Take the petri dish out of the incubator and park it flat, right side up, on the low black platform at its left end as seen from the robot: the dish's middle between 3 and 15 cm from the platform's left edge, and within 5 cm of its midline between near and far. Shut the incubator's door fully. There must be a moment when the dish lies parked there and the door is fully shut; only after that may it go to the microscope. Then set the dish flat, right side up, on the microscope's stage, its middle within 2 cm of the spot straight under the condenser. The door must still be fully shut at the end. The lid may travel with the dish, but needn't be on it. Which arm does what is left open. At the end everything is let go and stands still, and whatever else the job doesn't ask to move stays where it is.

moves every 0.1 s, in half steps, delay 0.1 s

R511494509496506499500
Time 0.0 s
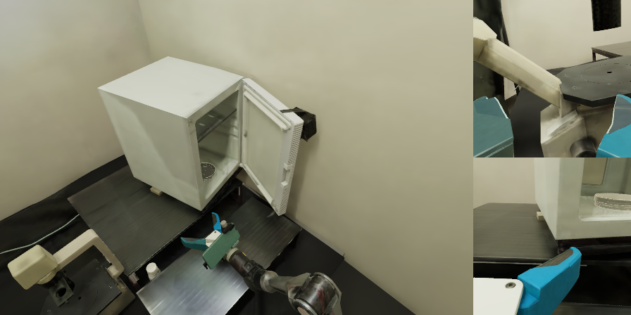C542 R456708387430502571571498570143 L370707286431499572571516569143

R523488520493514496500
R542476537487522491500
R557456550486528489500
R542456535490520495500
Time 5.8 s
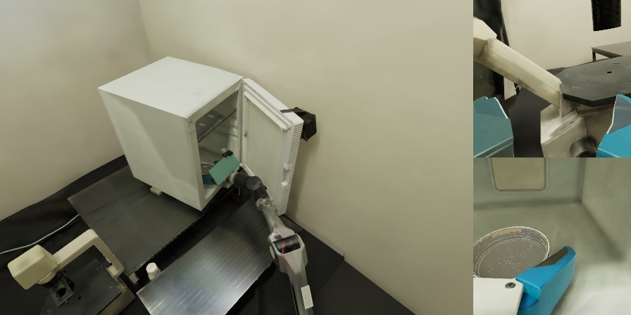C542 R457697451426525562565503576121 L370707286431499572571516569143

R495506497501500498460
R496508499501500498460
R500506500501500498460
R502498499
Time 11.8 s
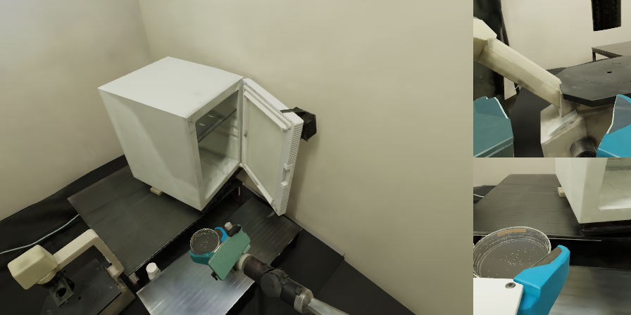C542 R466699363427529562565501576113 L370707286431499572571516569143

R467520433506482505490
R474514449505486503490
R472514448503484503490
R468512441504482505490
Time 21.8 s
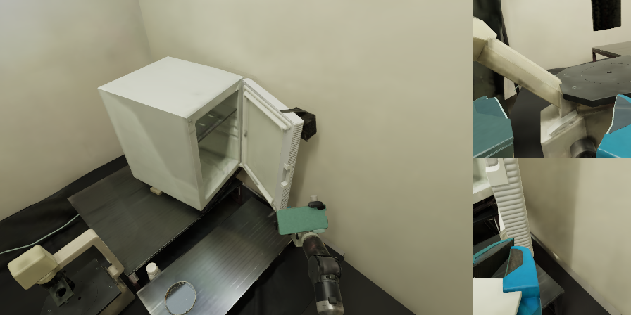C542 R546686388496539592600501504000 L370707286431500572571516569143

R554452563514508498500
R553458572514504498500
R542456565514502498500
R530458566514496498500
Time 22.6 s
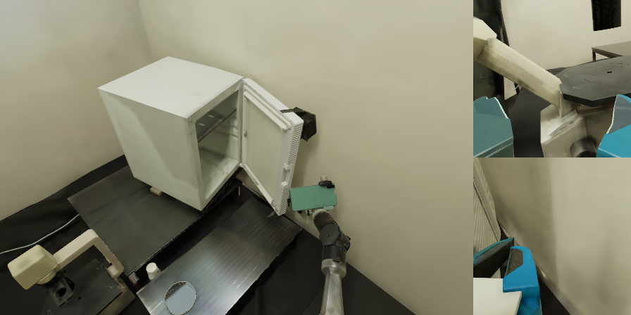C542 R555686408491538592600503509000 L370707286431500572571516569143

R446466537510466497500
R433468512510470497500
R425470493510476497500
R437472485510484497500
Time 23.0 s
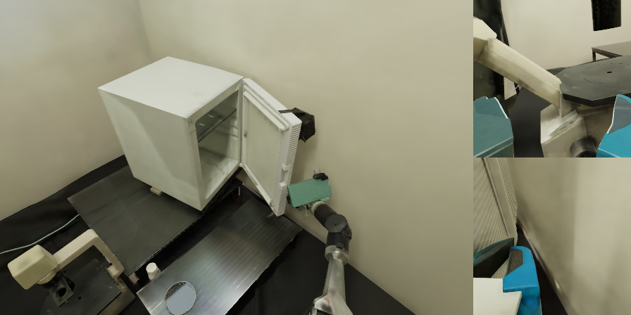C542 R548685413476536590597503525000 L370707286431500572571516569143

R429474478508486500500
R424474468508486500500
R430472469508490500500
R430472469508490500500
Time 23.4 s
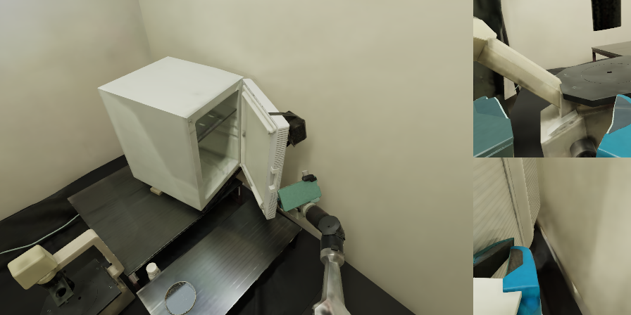C542 R535685409465536587593503536000 L370707286431500572571516569143

R431472471508490498500
R436474475508492498500
R430474477508492498500
R427474480508490498500
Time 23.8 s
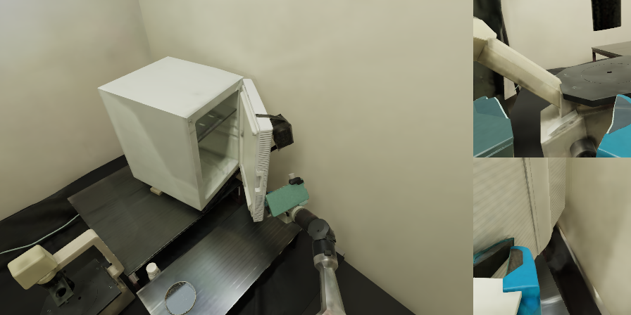C542 R522685404459536584590503543000 L370707286431500572571516569143

R435472484508492500500
R432472489508490500500
R427470493510490499500
R432468497510492499500
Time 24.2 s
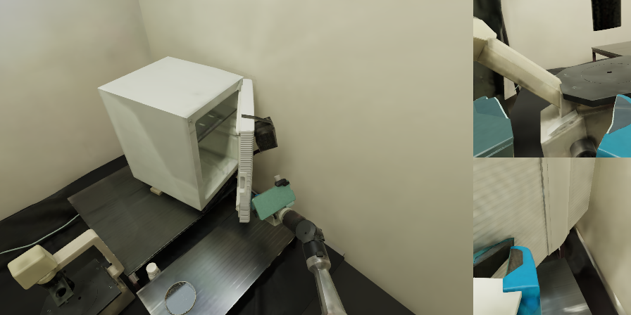C542 R511685402454537581587504549000 L370707286431500572571516569143

R428466505510492499500
R427468514509490502500
R432468516509492502500
R429468519509492502500
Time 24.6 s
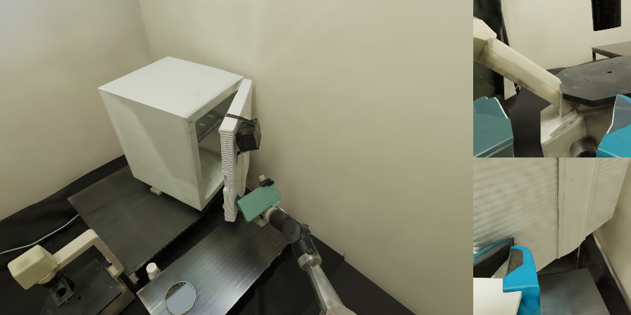C542 R496685400447537576583503556000 L370707286431500572571516569143

R429466521509492502500
R436466523511492501500
R446466522511494503500
R457464523511496503500
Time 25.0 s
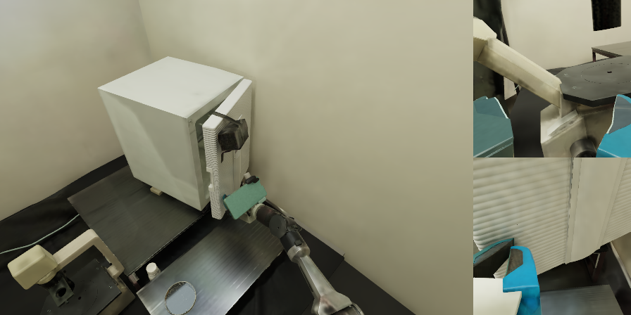C542 R484685402442538572579503562000 L370707286431500572571516569143

R467464522511498503500
R473464521509500503500
R479462521509500503500
R483462520511502503500
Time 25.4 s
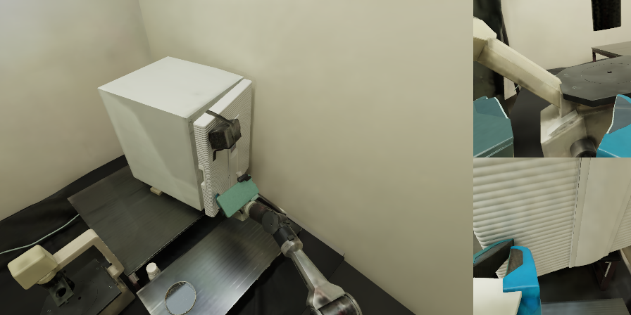C542 R478686403440538570577503564000 L370707286431500572571516569143

R487464519511500503500
R486464517511500503500
R487464519511500503500
R486462515509502503500
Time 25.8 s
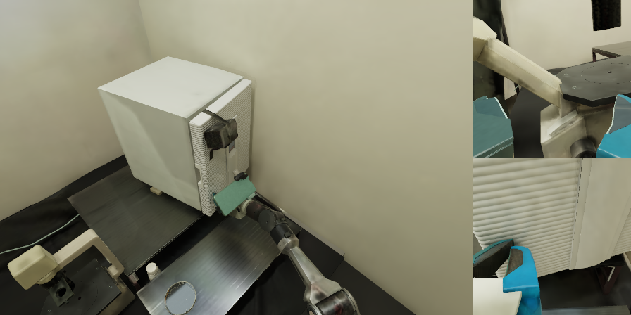C542 R476686405439538570576503565000 L370707286431500572571516569143

R491464513509502503500
R497462511509502503500
R499464511509502503500
R499464511510502505500
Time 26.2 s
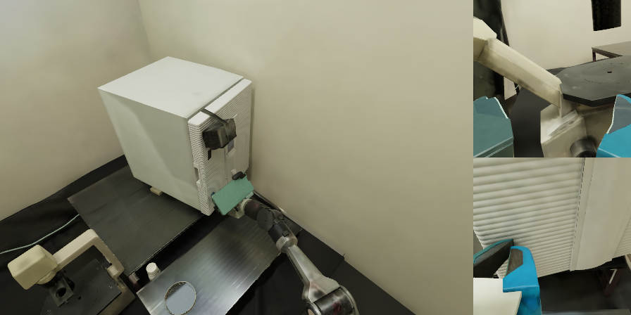C542 R474686405439538569576502565000 L370707286431500572571516569143

R497464511510502505500
R499466511509502503500
R499466511508504506500
R498468509508504506500
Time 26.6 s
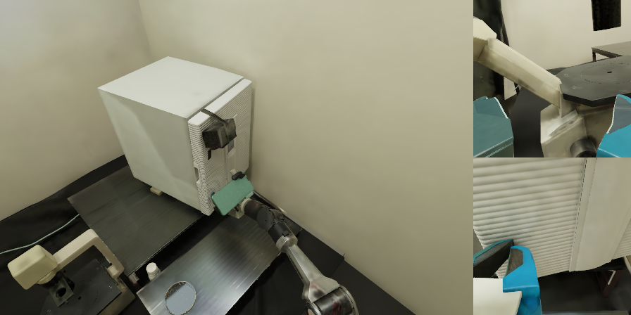C542 R474686405439538569575501566000 L370707286431500572571516569143

R498468509506504507500
R513468496508506506500 L500500500500500500475
R528468483508510506500 L500500500500500500475
R542474460508512506514 L500500500500500500462
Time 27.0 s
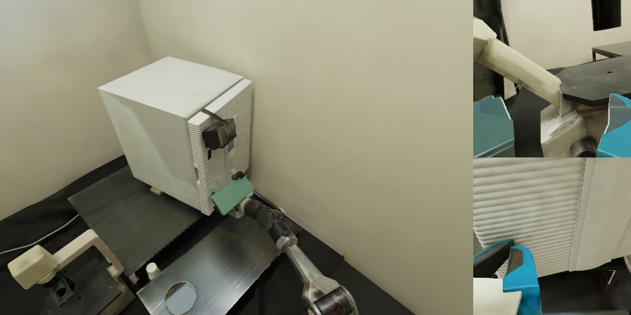C542 R474685405439538569575501566000 L370707286431500572571516569132

R552486436505512503509 L500500500500500500473
R540500446502508499505 L500500500500500500487
R524512441501502498519 L500500500500500500473
R513518433502500499520 L500500500500500500474
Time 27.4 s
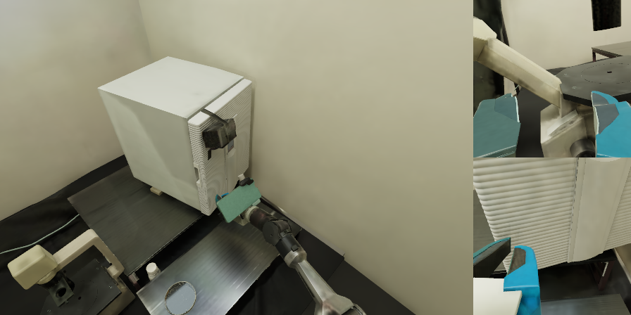C542 R480681397442534574579502561014 L370707286431500572571516569087

R503526418502496499537 L500500500500500500461
R497526413504492499528 L500500500500500500474
R500520435504494499514 L500500500500500500487
R498518436504492499528
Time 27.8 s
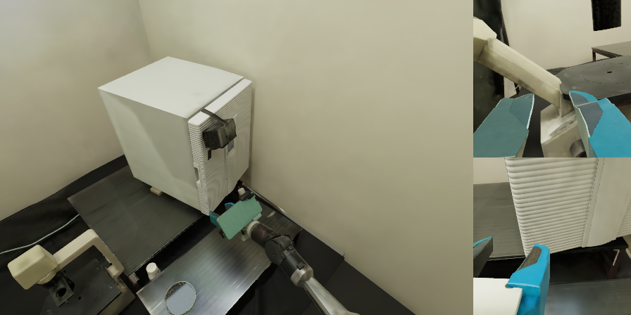C542 R480685386440534573578502563055 L370707286431500572571516569044

R494520431504490501527
R496518439504492501514
R493520435504490501524
R490522430504486501523
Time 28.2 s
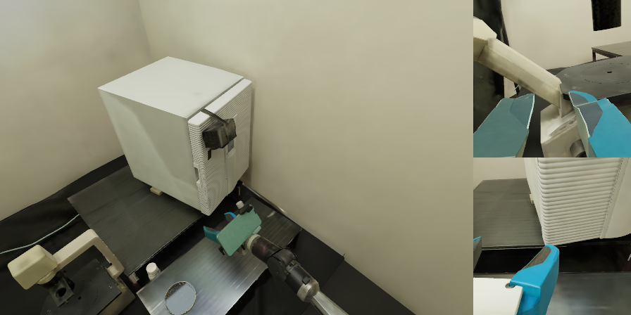C542 R477688374435533569573502568088 L370707286431500572571516569043

R493518442504488499511
R490522438504486499518
R488524431504484501518
R492522444504488501509
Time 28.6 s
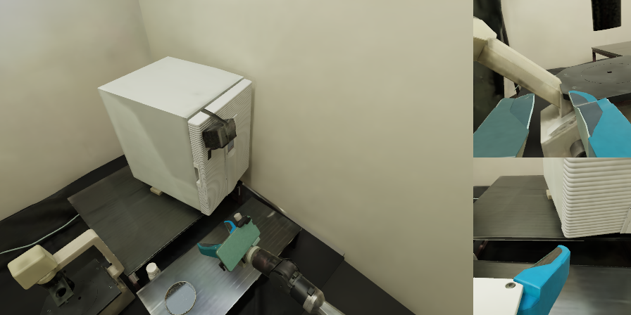C542 R475691366431532565569502573113 L370707286431500572571516569043

R491524442504486501515
R489526434504484501514
R488526431505482503507
R486532427505480503507
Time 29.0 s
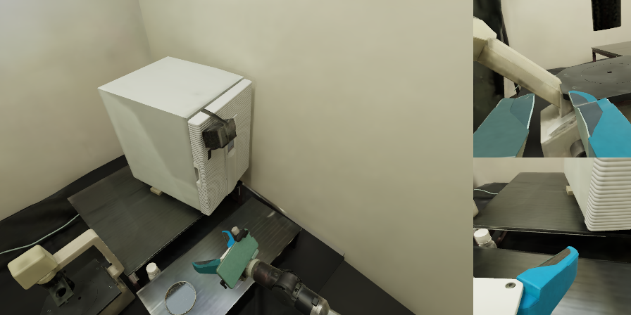C542 R471695354424530557561502580136 L370707286431500572571516569043

R488532426505480503507
R487534422505478503500
R492524446504484501500
R490524447505484503500
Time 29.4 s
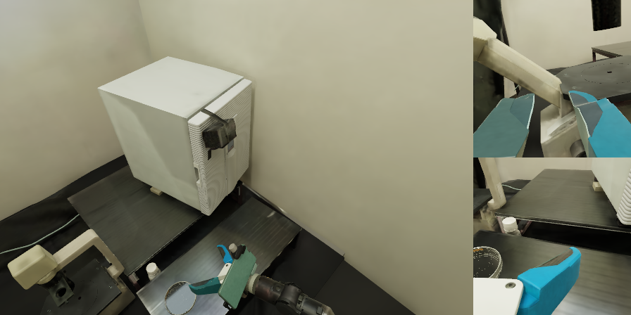C542 R468700341417529548550502586142 L370707286431500572571516569043

R484526440505482503500
R482530434506480505500
R489524449505484503500
R492520459505488503500
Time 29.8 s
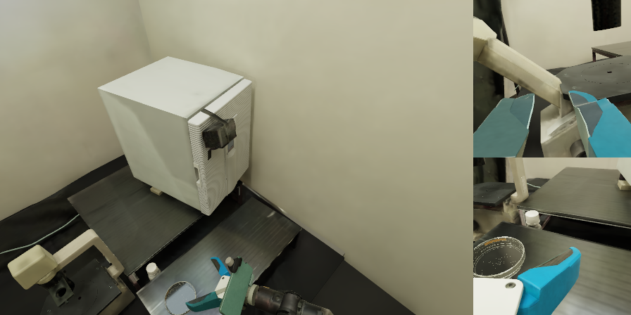C542 R465705332412527539541502591142 L370707286431500572571516569043

R494516464503488503500
R494516466503490503500
R496516472502492501500
R497516476502492501500
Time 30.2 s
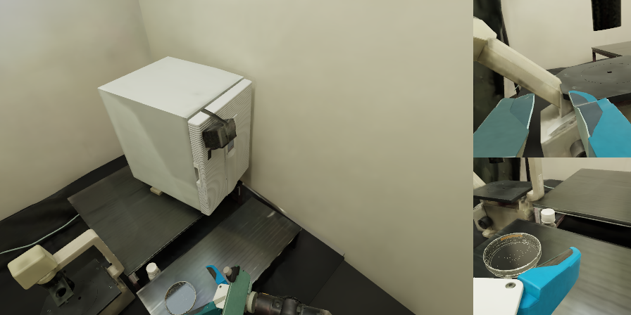C542 R462707325409525533534501594142 L370707286431500572571516569043

R500514485
R500516487
R500518487501496498500
R500520485
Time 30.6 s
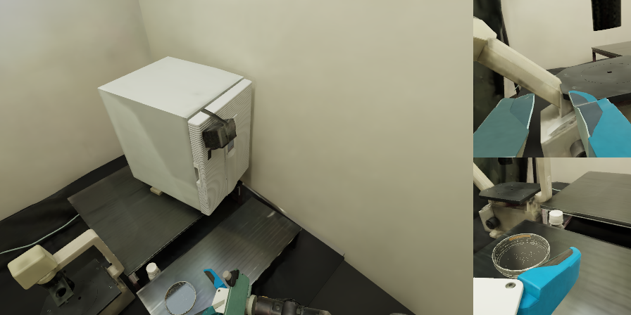C542 R461707322408523530531501595142 L370707286431500572571516569043

R498522486501496498500
R501522489
R503518495
R504516499
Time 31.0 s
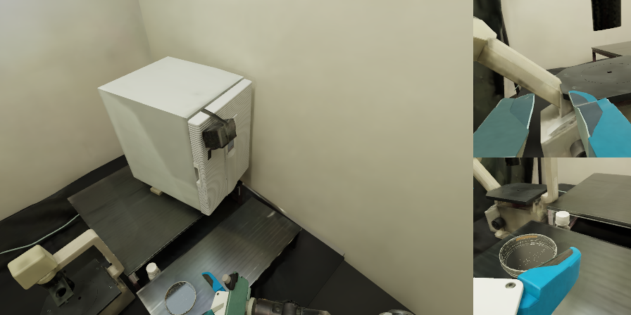C542 R461707320407522528529501596142 L370707286431500572571516569043

R505516503
R505516503
R505516503
R504514501
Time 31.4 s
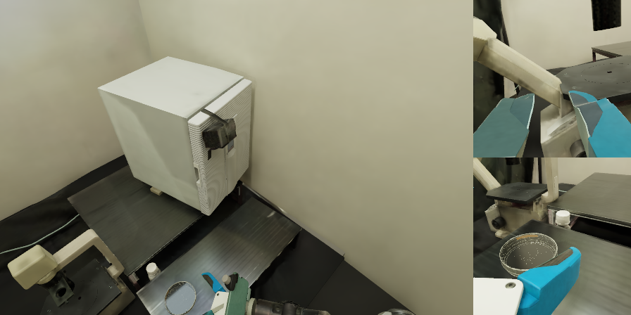C542 R461707320407523528529501596142 L370707286431500572571516569043

R502508501
hold
hold
hold
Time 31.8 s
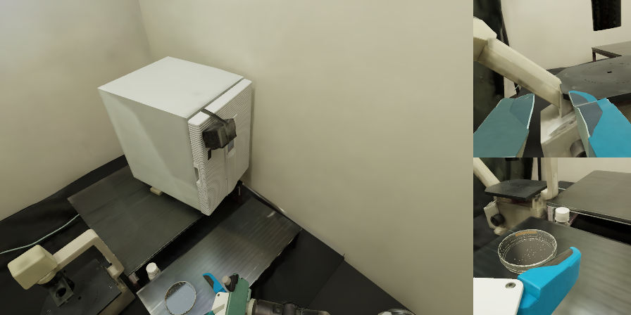C542 R461709320407523528529500596142 L370707286431500572571516569043

R485518505
R470534511501502502500
R456546515
R448546515501502504500
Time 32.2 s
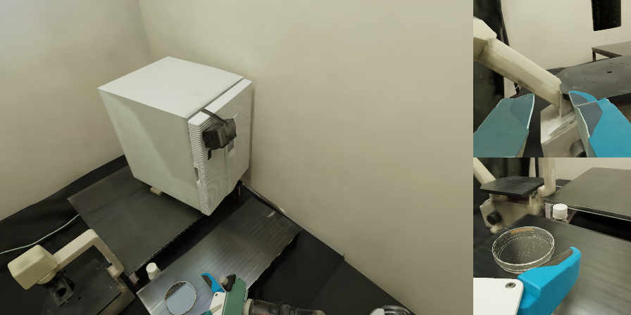C542 R458713322408524529530500595142 L370707286431500572571516569043

R447532512501502504493
R452520512501502504493
R463504509
R471498509
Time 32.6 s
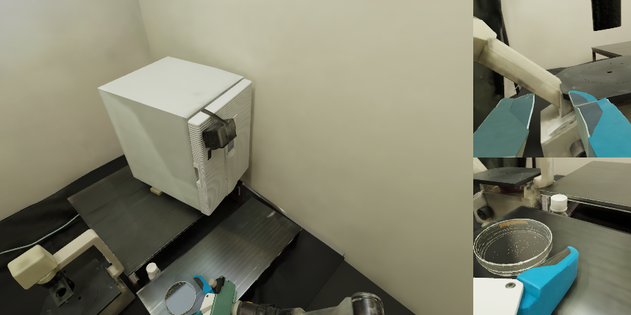C542 R451720324408524531531499595136 L370707286431500572571516569043

R480498504
R484500501
R489500499498500501460
R493500498498500501460
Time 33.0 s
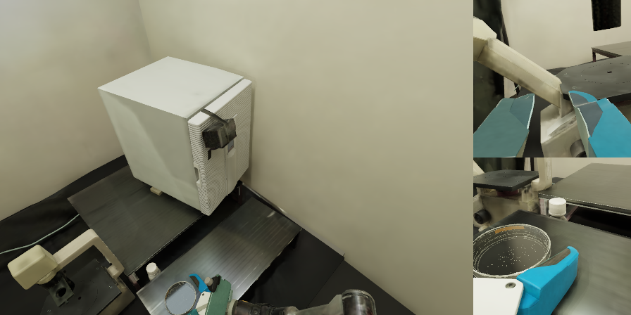C542 R448720325408523531532499595136 L370707286431500572571516569043

R497502497498500499460
R497502497498500499460
R497504497498500499460
R497504497498500499460
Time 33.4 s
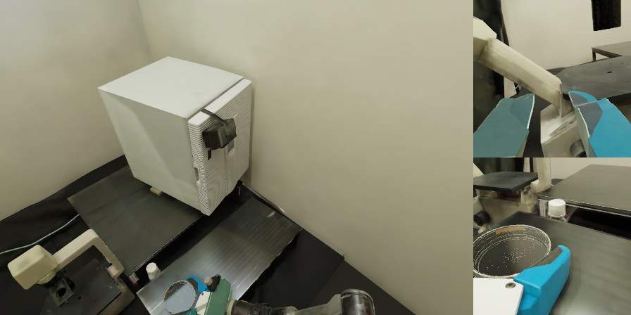C542 R447720326408523532533500595114 L370707286431500572571516569043

R497486497
R497470497499498498490
R494450500
R491430505
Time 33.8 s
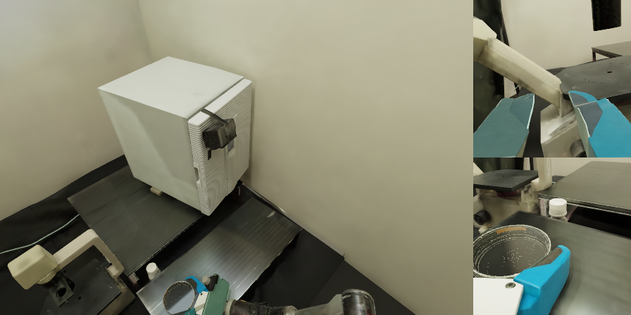C542 R447720325408525532533500595114 L370707286431500572571516569043

R488426508
R489432512
R495452510
R500468508
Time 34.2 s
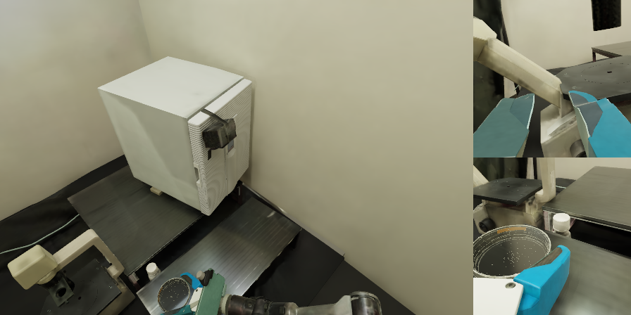C542 R444712325408526530531500595114 L370707286431500572571516569043

R504476507
R504476505
R504474505502500506490
R504474505502500506490
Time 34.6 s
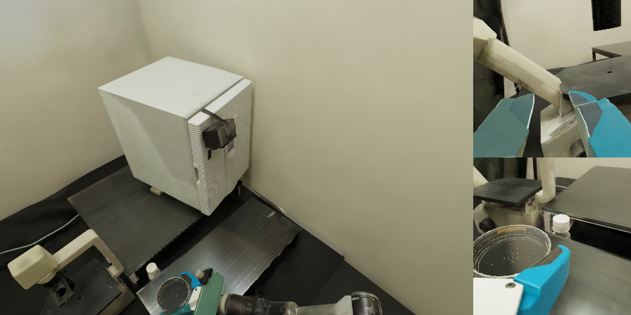C542 R444711325408527530531500595114 L370707286431500572571516569043

R501478504
R500486500
R500494500
hold
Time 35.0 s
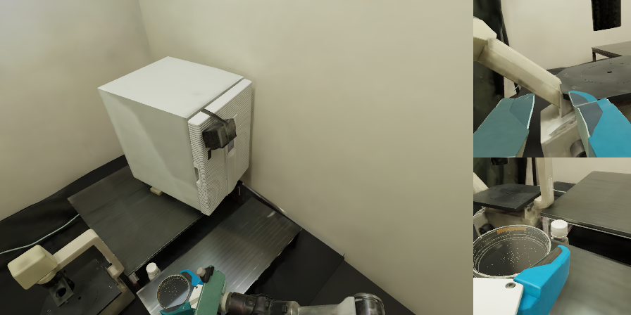C542 R444709326408525530531501595113 L370707286431500572571516569043

hold
hold
hold
R482498495502498499490
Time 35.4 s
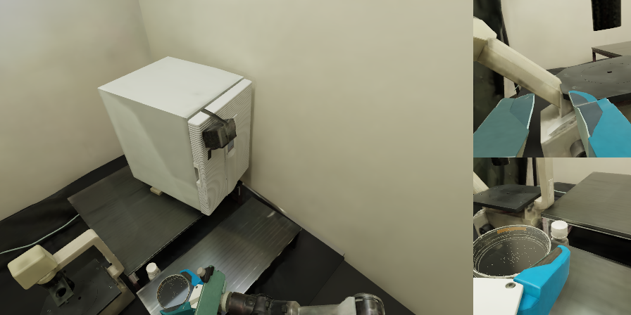C542 R444708326408524530531500595113 L370707286431500572571516569043

R464494490502494499490
R439492483502492499490
R422498475501490498490
R427504474501490498490
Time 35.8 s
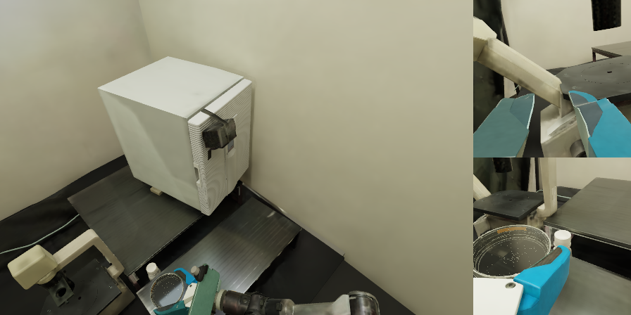C542 R438705325407523528529500596113 L370707286431500572571516569043

R426502474501490498490
R422502475501492498490
R414498471502490499490
R412502472501490498490
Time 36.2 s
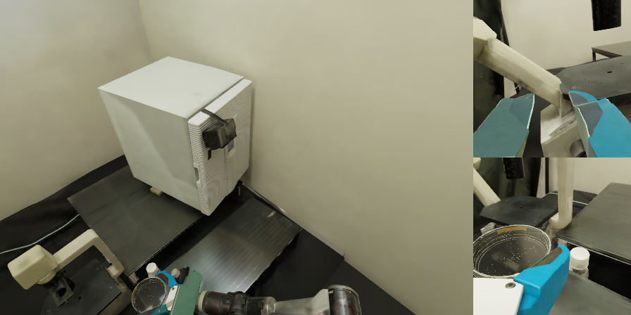C542 R426703321405522523524499597113 L370707286431500572571516569043

R412504476501492496490
R412504476501492496490
R412508478501492496490
R411512483501494496490
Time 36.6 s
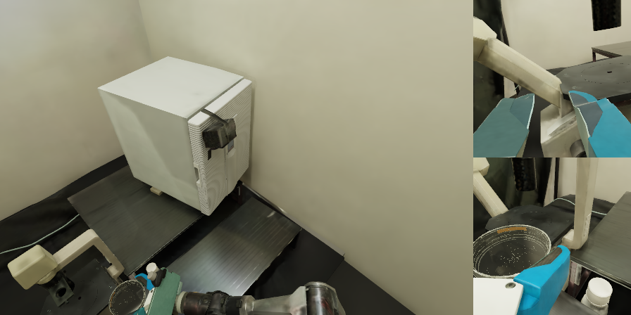C542 R413701318404522520520498598113 L370707286431500572571516569043

R413516488501494496490
R412520493501494496490
R412522499
R415524502
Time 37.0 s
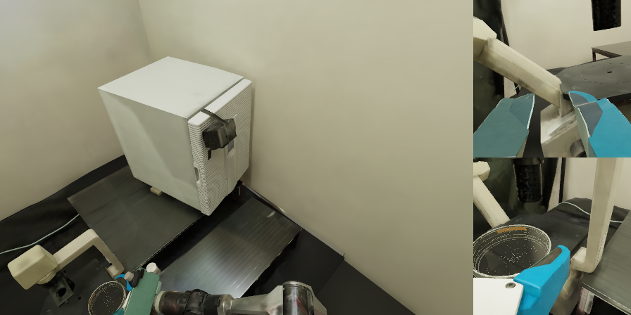C542 R396701317404522517516497599113 L370707286431500572571516569043

R414524505501498496490
R413524509
R417524510501498498490
R425530514
